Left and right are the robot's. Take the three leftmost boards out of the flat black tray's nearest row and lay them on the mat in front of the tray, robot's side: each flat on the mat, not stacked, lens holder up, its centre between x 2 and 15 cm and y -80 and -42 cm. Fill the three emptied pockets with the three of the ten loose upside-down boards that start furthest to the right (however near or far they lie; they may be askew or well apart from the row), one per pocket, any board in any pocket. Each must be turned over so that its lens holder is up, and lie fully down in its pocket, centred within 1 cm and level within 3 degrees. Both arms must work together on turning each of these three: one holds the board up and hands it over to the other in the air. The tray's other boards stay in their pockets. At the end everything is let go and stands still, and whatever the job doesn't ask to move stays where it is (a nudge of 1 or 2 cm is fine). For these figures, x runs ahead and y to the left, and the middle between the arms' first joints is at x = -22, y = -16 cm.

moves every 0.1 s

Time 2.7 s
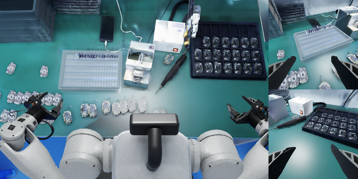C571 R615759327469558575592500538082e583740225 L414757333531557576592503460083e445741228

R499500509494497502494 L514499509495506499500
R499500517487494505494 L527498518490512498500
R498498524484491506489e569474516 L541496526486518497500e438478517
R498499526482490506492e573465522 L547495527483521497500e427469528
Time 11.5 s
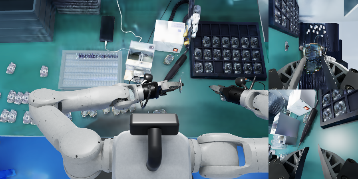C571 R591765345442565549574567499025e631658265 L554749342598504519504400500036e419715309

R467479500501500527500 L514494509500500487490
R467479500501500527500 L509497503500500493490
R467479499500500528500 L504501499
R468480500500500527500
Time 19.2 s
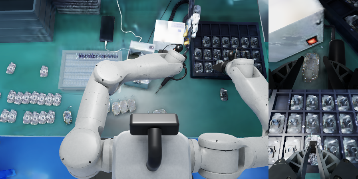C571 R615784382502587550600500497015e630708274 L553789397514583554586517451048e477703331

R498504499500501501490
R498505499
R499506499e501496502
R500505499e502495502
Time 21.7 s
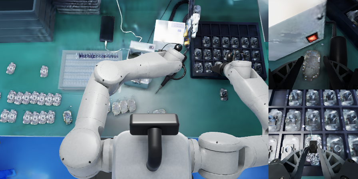C571 R614789382502587550600500496024e630707275 L552791396514586550585516449048e477703331

R497479500 L497507500493500502500
R483480502501498499500 L500506500494500502500
R468488502502496499500 L501506500495500501500
R465502500501496501500 L502506500495500500500
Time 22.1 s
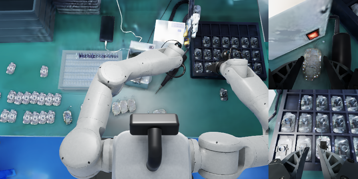C571 R606784381500587550600500500024e630706275 L551794397512590542584513448048e481703330

R476511500500497500500 L501506500496500501500
R488516499 L500504500
R496515500 L501503499498500500500
R502509500500500500476 L500502499498500500480
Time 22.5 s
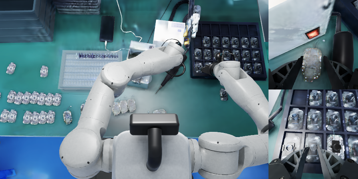C571 R601788381499587550600500503019e628710276 L551795397511592539584512448044e483704330

R501504499500500501476 L501500500499500500480
R501501500500501500485 L502500499499500500488
R502501500500501500485 L501500499500500500491
R501501500500500500485 L501500499500500500491
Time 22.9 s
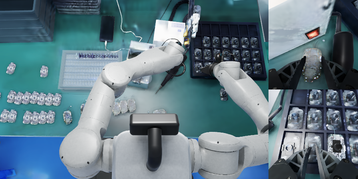C571 R601789381499587550600500502015e628710276 L551795397511592538584512447037e484704329

L500500499500500500491
hold
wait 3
R501494500 L500497501502500499490
R501486500 L501494501504500499490
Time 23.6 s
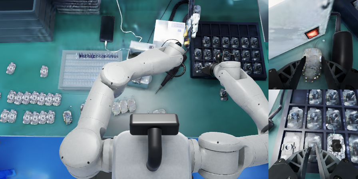C571 R601789381498587550600501502015e628709276 L551795396511591539584512448037e483704330

R501473493 L501490501507500498490
R501462487 L502487500508500498490
R503475468501501499490 L502483499510499498490
R502491453501502499490 L505479500512497498490
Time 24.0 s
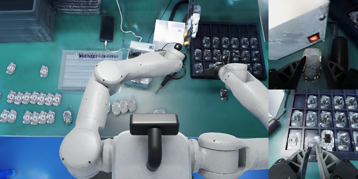C571 R603778371500586550600500500015e633696270 L552789397513585552586517452037e477703331

R502503442 L503472488510494499490
R501504441499501500490 L501465478508492500490
R501512447 L501465465504496498490e480502502
R500520453 L500469458502500496490e474505501
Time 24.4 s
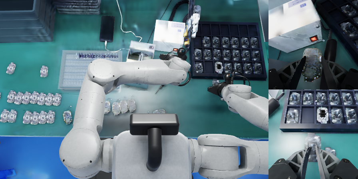C571 R605781351501586551600500497015e635677263 L551776387509579561590521461037e471702332

R499529472 L498473455499500492490
R497533488 L499474454498501490490
R497527499 L500478466495500483490
R499519500 L502484475491499477490
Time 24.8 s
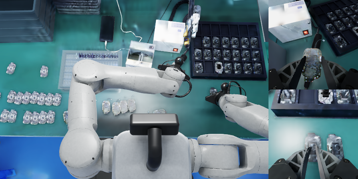C571 R605793345501587549600500498015e635681263 L552767370525579557592500460037e458704332

R500508501501501500514 L500488485490498476490
R499502501501501500511 L501490486490498476490
R499487500500500500509 L500491487489498476490
R498474501 L500492487489498476490
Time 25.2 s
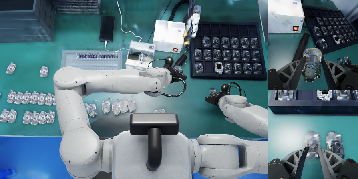C571 R606792344502587549600500497025e635679263 L554762364551573546586463464037e442709326

R490459505502500509500 L500492488490497477490e467523475
R480453505502500517500 L500493487489497477490e470525472
R478459505503500522500e492456498 L501493487489498476490
R473469504503500525500e493470499 L500493487489498476490
